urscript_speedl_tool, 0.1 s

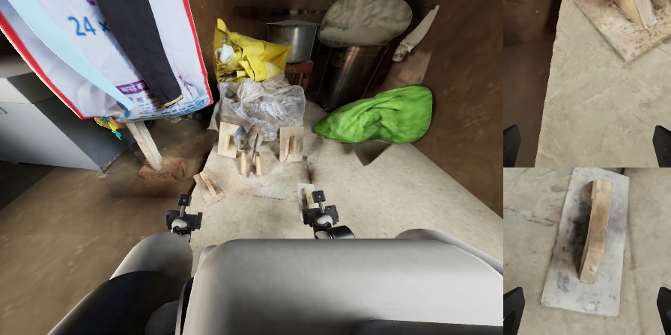R 292 618 333, 14 66 74, 97 -23 2, 89. L -282 629 318, -13 68 72, 98 19 0, 89. Base. Camera 753, 0 72 70, 100 0 0

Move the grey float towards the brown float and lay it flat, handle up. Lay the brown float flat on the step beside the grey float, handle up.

speedl(in_tool([0.000, 0.000, 0.000, 0.00, 0.00, 0.00]), a=5) # right
rq_move(2) # right
speedl(in_tool([0.000, 0.000, 0.000, 0.00, 0.00, 0.00]), a=5) # left
rq_move(2) # left
set_base([0.047, -0.014, -0.01])
